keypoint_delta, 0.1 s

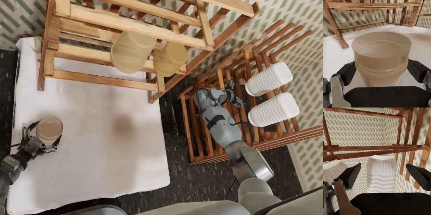R 867 745 560, 91 6 41, -41 0 91, 100. L 29 994 305, 45 30 84, 88 0 -48, 92. Camera 1028, 43 81 40, 88 -47 0

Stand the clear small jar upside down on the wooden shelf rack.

R500500500498500504502499496 L499501500464501518535501480
